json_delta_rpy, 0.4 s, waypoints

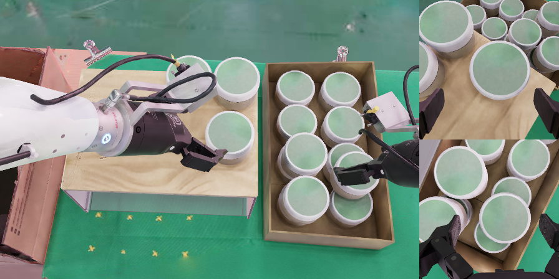R 532 -238 179, 34 17 -92, 44 -90 -1, 96. L 547 43 267, 35 -49 -80, -81 -59 0, 96. Camera 235 28 969, 39 1 -92, 4 -100 0

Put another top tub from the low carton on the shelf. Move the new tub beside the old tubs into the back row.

{"right": {"position": {"x": -3.1, "y": -15.2, "z": -30.1}, "rotation": {"roll": -0.6, "pitch": 0.4, "yaw": -1.0}}, "left": {"position": {"x": -1.9, "y": -21.2, "z": -11.3}, "rotation": {"roll": -0.4, "pitch": -0.2, "yaw": -1.4}}}
